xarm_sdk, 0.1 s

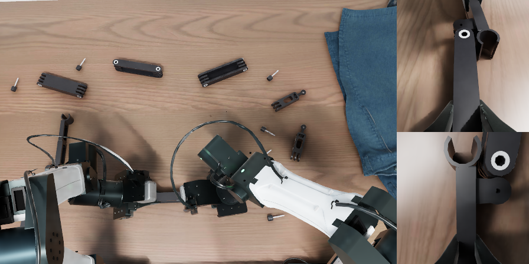R 179 -3 28, -5 32 -95, 99 17 1, 11. L 187 136 25, 1 -81 -59, -100 -2 1, 19. Camera 30 19 907, 34 1 -94, -2 -100 -2
right.set_servo_cartesian([179.2, -2.7, 28.5, 179.7, -18.8, 99.9])
right.set_gripper_position(100)
left.set_servo_cartesian([187.3, 135.7, 25.3, 179.0, -53.9, -88.0])
left.set_gripper_position(178)

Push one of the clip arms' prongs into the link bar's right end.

right.set_servo_cartesian([176.7, -0.9, 26.3, 180.3, -19.7, 99.7])
right.set_gripper_position(0)
left.set_servo_cartesian([187.4, 135.9, 25.3, 179.0, -53.9, -88.0])
left.set_gripper_position(107)
